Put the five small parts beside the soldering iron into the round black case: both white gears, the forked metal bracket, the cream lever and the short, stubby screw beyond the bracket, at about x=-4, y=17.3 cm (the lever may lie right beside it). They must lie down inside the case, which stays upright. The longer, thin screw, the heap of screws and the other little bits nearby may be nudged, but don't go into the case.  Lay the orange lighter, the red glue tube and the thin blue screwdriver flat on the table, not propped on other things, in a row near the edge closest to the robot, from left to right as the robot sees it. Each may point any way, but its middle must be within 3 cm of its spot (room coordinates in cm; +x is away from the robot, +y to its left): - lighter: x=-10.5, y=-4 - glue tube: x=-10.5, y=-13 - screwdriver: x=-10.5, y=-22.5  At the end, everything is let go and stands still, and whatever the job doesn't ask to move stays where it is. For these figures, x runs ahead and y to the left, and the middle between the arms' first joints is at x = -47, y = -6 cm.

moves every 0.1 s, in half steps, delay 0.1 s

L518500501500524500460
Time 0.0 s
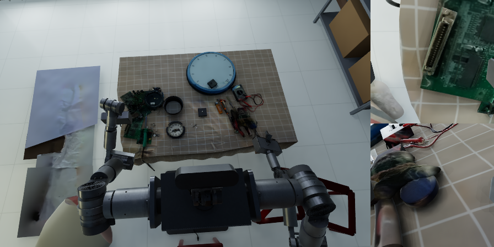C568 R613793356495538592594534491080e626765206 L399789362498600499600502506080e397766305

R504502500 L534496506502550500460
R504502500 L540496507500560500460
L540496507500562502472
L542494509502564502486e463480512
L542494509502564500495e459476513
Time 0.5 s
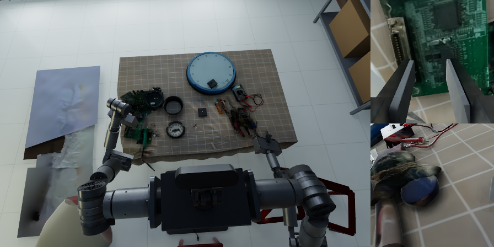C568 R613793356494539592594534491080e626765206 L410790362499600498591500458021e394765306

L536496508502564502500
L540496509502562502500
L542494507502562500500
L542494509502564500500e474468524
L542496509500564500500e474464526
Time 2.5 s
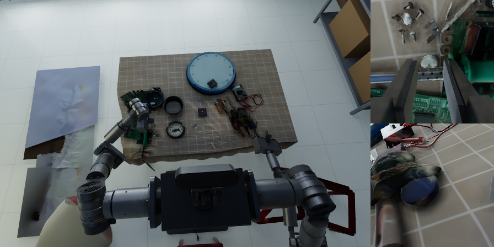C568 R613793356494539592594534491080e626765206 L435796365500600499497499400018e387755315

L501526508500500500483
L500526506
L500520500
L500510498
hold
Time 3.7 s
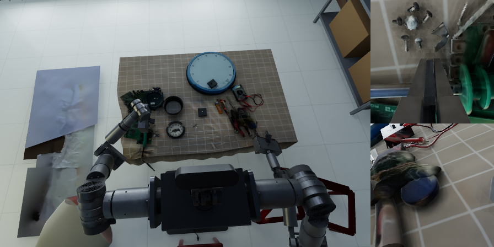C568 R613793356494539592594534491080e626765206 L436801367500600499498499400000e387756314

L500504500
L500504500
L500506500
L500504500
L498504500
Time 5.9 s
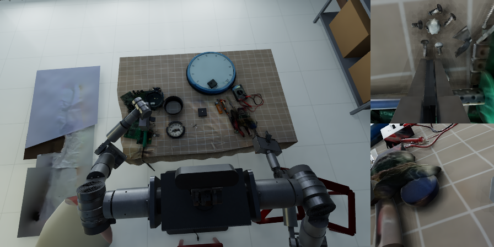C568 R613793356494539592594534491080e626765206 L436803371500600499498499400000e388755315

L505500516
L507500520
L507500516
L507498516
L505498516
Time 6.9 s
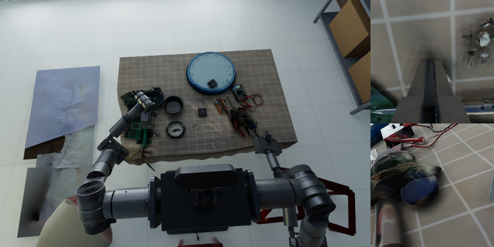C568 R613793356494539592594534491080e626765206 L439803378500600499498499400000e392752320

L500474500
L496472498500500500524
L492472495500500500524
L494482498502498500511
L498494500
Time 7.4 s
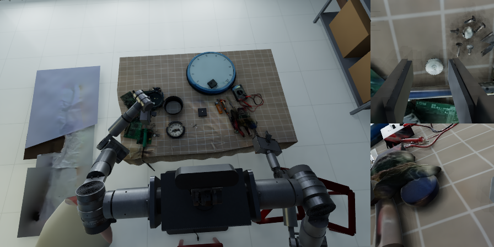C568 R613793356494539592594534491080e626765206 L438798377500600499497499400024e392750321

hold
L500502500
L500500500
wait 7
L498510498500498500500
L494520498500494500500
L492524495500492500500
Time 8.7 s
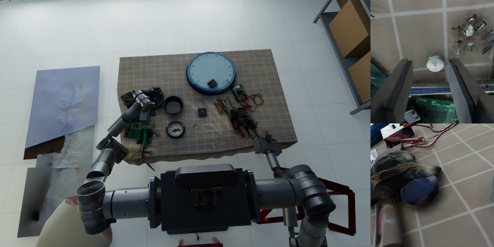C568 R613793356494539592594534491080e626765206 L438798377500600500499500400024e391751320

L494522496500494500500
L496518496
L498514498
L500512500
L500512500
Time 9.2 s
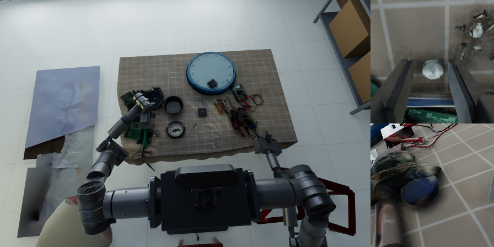C568 R613793356494539592594534491080e626765206 L437803377500600500503500400024e391753318

L500510498
L500506498
hold
hold
hold
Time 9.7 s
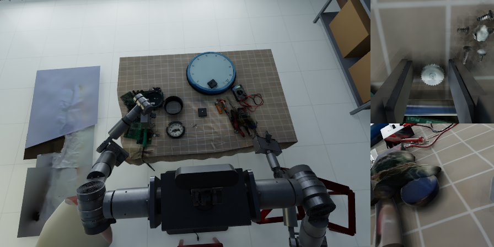C568 R613793356494539592594534491080e626765206 L437804377500600500503500400025e391754318

hold
L500502500
L500504500
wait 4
L500502500500500500476
L498502500500500500476
L496502500500500500486
L498498498500500500486
L500500500500500500486
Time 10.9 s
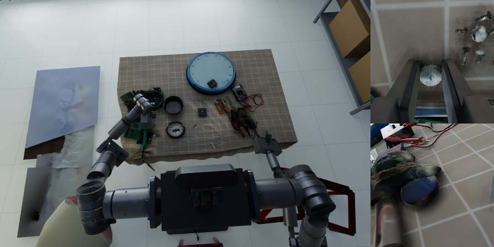C568 R613793356494539592594534491080e626765206 L437804376501600500503500400015e391754318

L500488500
L500474500
L502468502
L502470502
L500484502
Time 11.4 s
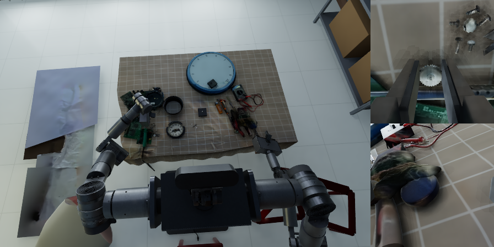C568 R613793356494539592594534491080e626765206 L436800376500600500503500400015e390753318

L500494502
hold
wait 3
L504474502
L504448502
L536444530
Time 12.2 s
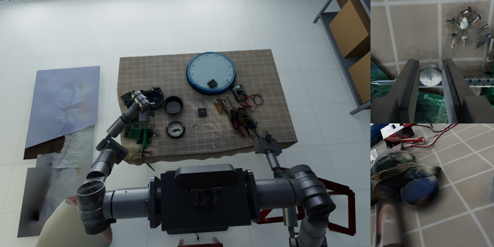C568 R613793356494539592594534491080e626765206 L436795376500600499503499400015e392750321

L566452556
L588468572
L595482576
L597488574
L597488574
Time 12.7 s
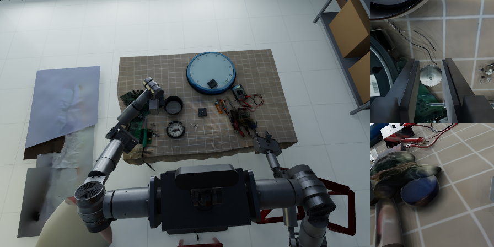C568 R613793356494539592594534491080e626765206 L454788391500600499504499400015e408738332

L582516563
L569542551
L535560522
L514564503
L502548500e502500500
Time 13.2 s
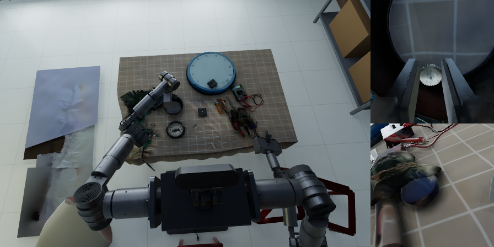C568 R613793356494539592594534491080e626765206 L470796404501600501503501400015e427727338

L498538496e498498502
L494518500
L498506500
hold
hold
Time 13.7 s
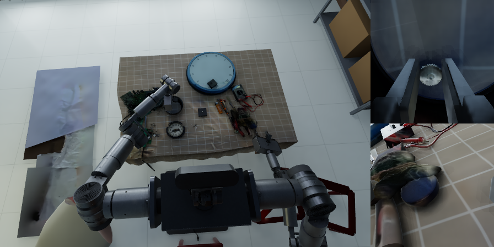C568 R613793356494539592594534491080e626765206 L470803404501600500503500400015e426728337

hold
hold
L500500500500500500514
L500500500500500500510
hold
hold
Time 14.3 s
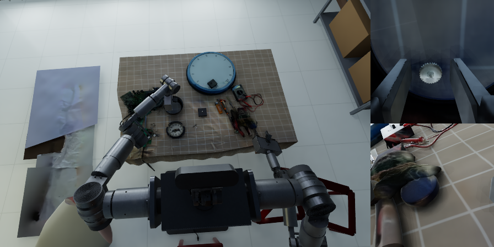C568 R613793356494539592594534491080e626765206 L470803404501600500503500400026e426728337

hold
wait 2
L500474500
L500450498
L496426494500504500500
L491412485500506500500
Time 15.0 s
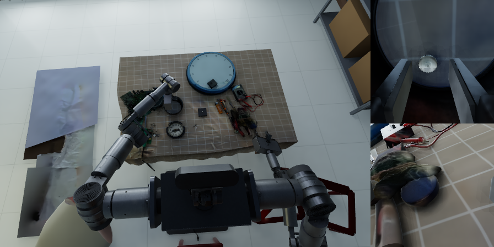C568 R613793356494539592594534491080e626765206 L470797403500600499502499400025e424728338

L475442450502506500500
L461478415502506500500
L451506397500506500500
L451510397500506500500
L451512397500508500500
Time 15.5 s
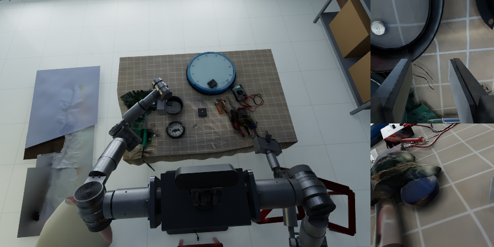C568 R613793356494539592594534491080e626765206 L462785385500600501497501400025e410737333

L453512395500508500500
L453510393498506500500
L453510393498506500500
L462528413e464558442
L468544432500504500500e472556440
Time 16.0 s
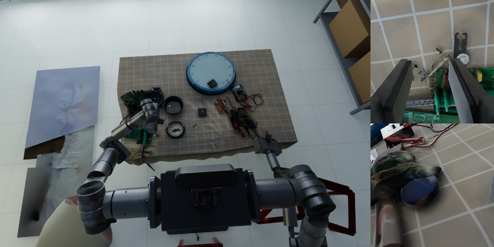C568 R613793356494539592594534491080e626765206 L451788359500600500491500400025e395751321

L485552457
L493554484
L496532496
L496510496
hold
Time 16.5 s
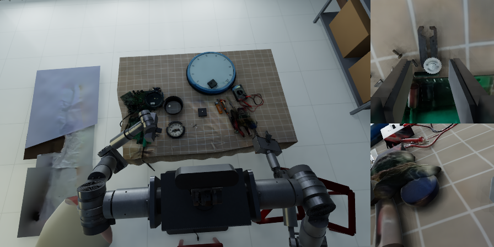C568 R613793356494539592594534491080e626765206 L448798351500600500490500401025e391760312

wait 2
L500510498
L500520496
L498522496
L498520498e511520483
L500516500e517520483
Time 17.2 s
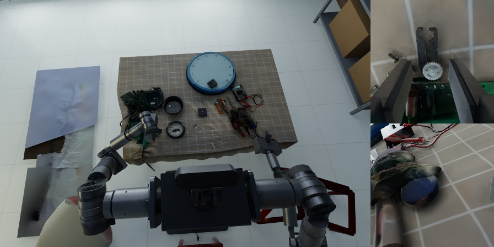C568 R613793356494539592594534491080e626765206 L447801351500600501490501401025e391761311

L504512496
L502506498
hold
L500500500500500500475
L500500500500500500475
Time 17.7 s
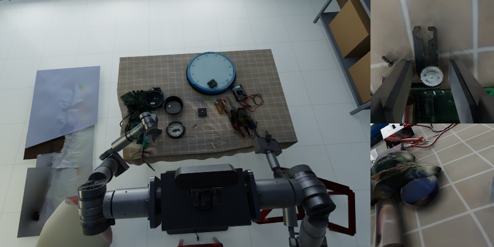C568 R613793356494539592594534491080e626765206 L447803351500600500490500401020e392763309

L500500500500500500487
L500500500500500500487
L500500500500500500487
L500486500
L500474500
L502470500
L502470502e517498509
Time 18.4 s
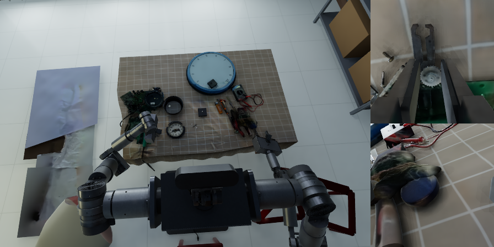C568 R613793356494539592594534491080e626765206 L447800350499600500490500401014e393763309

L502482502e514502503
L504494500
hold
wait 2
L504472506
L507444512
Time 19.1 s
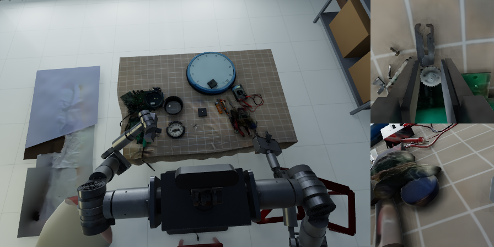C568 R613793356494539592594534491080e626765206 L447796351500600499490499401014e395761311

L530450558
L550466595
L557478610
L561486614e556428566
L559488614
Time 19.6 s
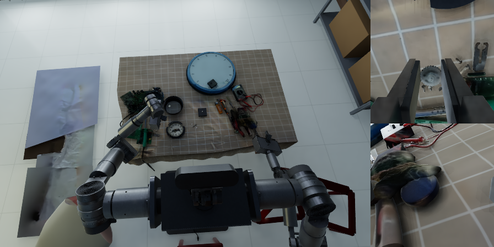C568 R613793356494539592594534491080e626765206 L457788370500600499490499401014e406750324

L557486614
L556508602
L550528591
L529552550
L509568513
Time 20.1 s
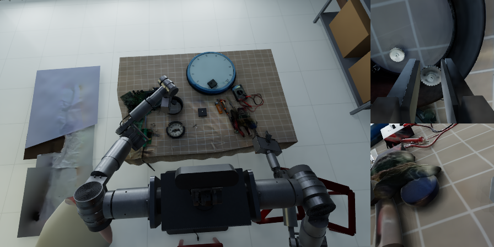C568 R613793356494539592594534491080e626765206 L470792396500600500490500401014e421734335

L500560498e496512494
L498542496e496506498
L496520500
L498506498
hold
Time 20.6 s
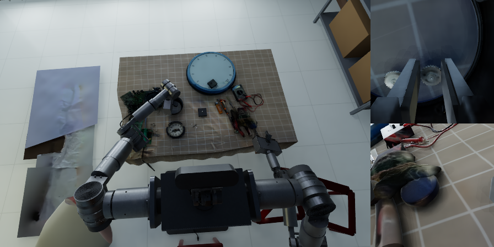C568 R613793356494539592594534491080e626765206 L471802397500600500490500401014e422735335

hold
hold
L500500500500500500514
L500500500500500500511
hold
hold
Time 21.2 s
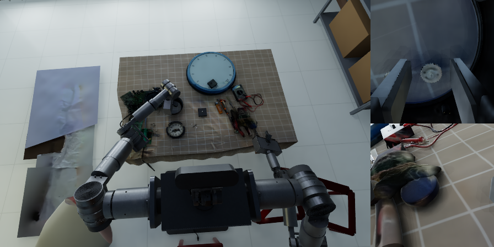C568 R613793356494539592594534491080e626765206 L471803397500600500490500401026e422735335

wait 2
L500474500
L500448500
L495424490500498500500
L487412477500496500500
L472446442502496498500
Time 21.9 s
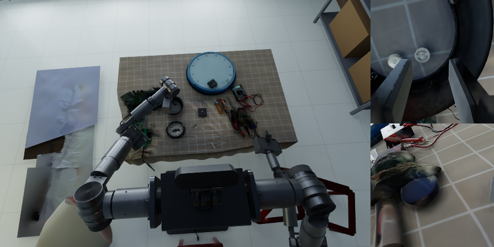C568 R613793356494539592594534491080e626765206 L470791394500600499491499400026e420734335

L460484409502496498500
L449512390500496500500
L451512391500496500500
L451512391498496500500
L453512391498496500500
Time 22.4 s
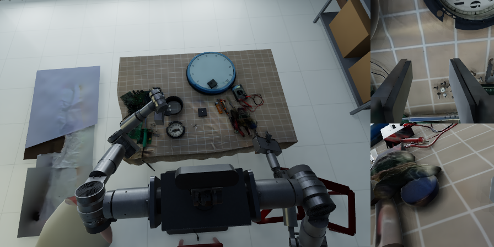C568 R613793356494539592594534491080e626765206 L460786370500600500495500400026e406747327

L460526409
L465542424500498500500
L479552455
L491556481
L496534494
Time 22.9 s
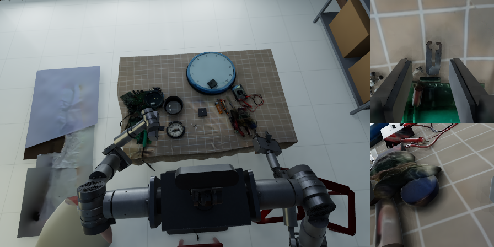C568 R613793356494539592594534491080e626765206 L452795352500600500498500400026e397759314

L496512496e505510490
Le508508495
hold
hold
hold
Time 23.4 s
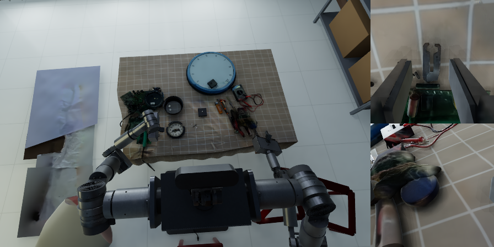C568 R613793356494539592594534491080e626765206 L451798352500600500498500400026e396761312

hold
L500514500
L502526498
L500528496
L498524498
L498516498e513518483
L498512498e517518483
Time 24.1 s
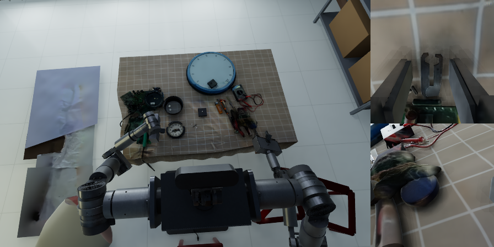C568 R613793356494539592594534491080e626765206 L452803352500600500498500400026e396763310

L504506496
L502502500
hold
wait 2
L500500500500502500475
L500500500500502500475
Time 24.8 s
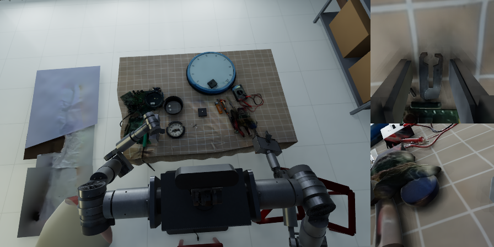C568 R613793356494539592594534491080e626765206 L451804351499600500498500400020e398765308

L500500500500500500486
L500500500500500500486
L500500500500500500486
L498488500
L500474500
L502470500
L502470502
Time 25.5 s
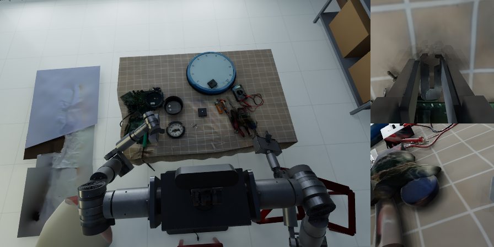C568 R613793356494539592594534491080e626765206 L451801351499600499497499400015e398765309

L502482502
L502494500
hold
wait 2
L502472504
L504446506
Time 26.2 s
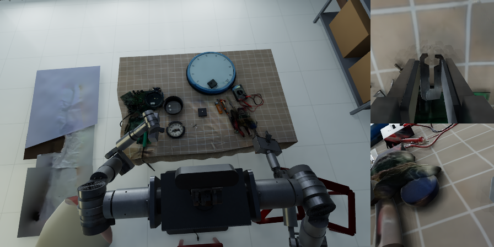C568 R613793356494539592594534491080e626765206 L451797351499600499497499400015e400763311

L527446546
L547458581
L558472598
L560486602e546432561
L561490606e550426559
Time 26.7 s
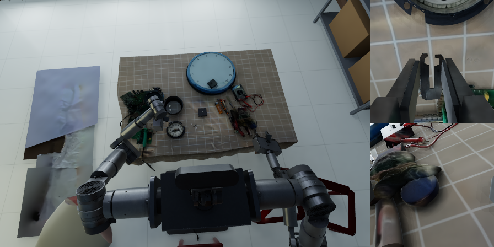C568 R613793356494539592594534491080e626765206 L461788367500600499497499400015e410752323

L557488606
L561488606
L561488604
L552514590
L545538573e567424522
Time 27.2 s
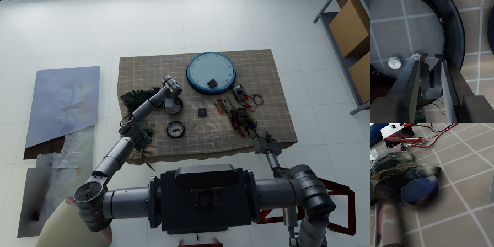C568 R613793356494539592594534491080e626765206 L476788395500600500497500400015e425732336

L524558536e540462509
L505560510
L498554498
L500538496
L500520498
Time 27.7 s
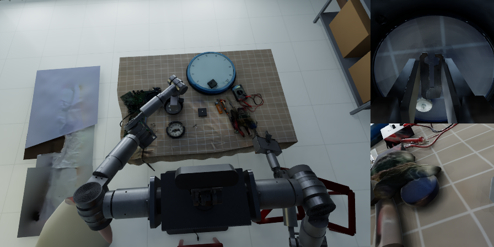C568 R613793356494539592594534491080e626765206 L480801402500600500498500400015e434725337

L500506498
hold
hold
L500500500500500500514
L500502500500500500511
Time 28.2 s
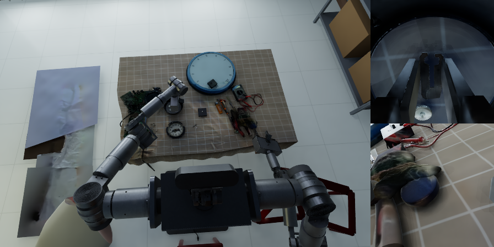C568 R613793356494539592594534491080e626765206 L480803402500600500498500400018e434726337

hold
hold
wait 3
L500472500
L500444500500496500500
L491420489500490498490
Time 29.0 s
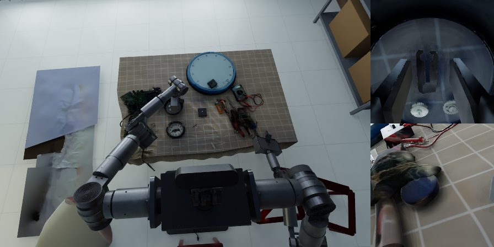C568 R613793356494539592594534491080e626765206 L480800401500600499498499400026e433727337

L479410477502484498490
L455450445502484500500
L435488414500484500500
L430508403500484498500
L426514401500484500500
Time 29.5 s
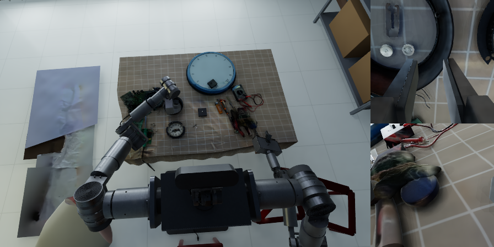C568 R613793356494539592594534491080e626765206 L471786387500600500512500401017e419735334

L426514399500486500500
L426512397500486500500
L436526412500486500500
L449542429498488500500
L469552456498494500500
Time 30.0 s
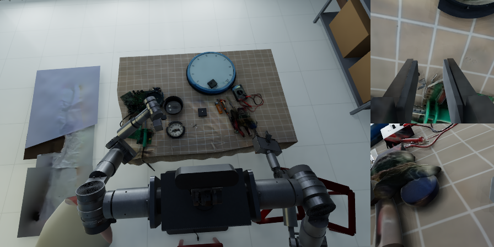C568 R613793356494539592594534491080e626765206 L454789363500600500526500403017e402753321

L487558483
L495534492
L496512496
hold
hold
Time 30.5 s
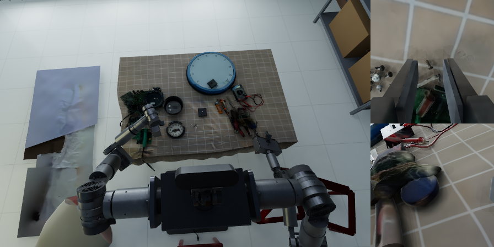C568 R613793356494539592594534491080e626765206 L451798358500600499527499404017e398759315

L498514500500496500500
L496526502500492500500
L496528500
L498524498
L498516498
L498512498
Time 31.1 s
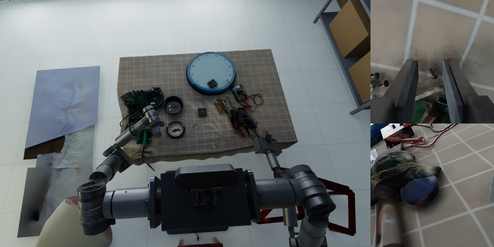C568 R613793356494539592594534491080e626765206 L451803359500600500531500405017e397761313

L500506500e508510493
Le510508493
L504500498500500498483
L500500500500500500483
hold
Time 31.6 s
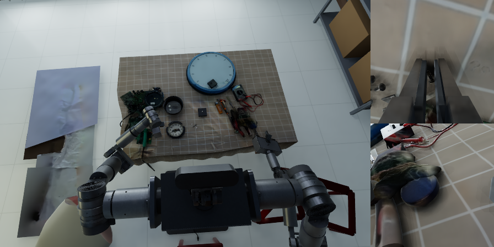C568 R613793356494539592594534491080e626765206 L451804359500600500531500405005e398762312

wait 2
L500488500
L500474500
L502470500
L502470502
L502482502
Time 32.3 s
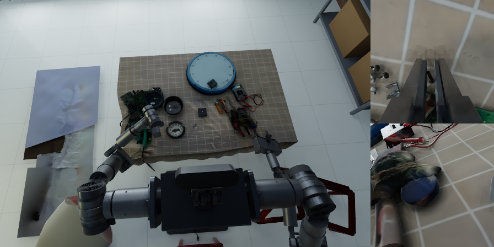C568 R613793356494539592594534491080e626765206 L450800358499600499530500405005e399761313

L502494502
hold
hold
L500474502
L502448506
L525448544
